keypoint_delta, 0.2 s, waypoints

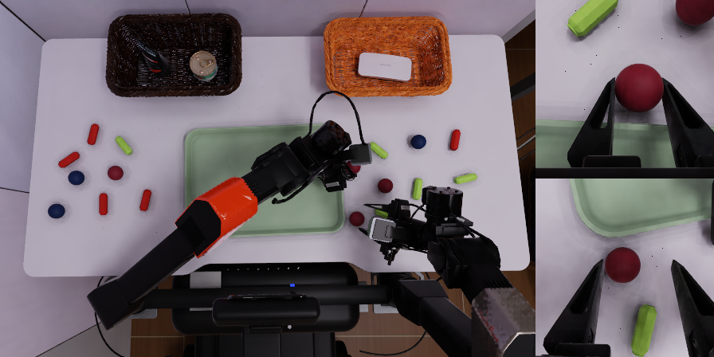R 223 811 34, -65 70 30, 20 -22 95, 52. L 204 846 157, 74 67 7, 8 1 -100, 35. Camera 874, 0 99 15, 100 0 0

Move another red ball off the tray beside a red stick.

R505484484507503541533489538 L489462497505492542510491472
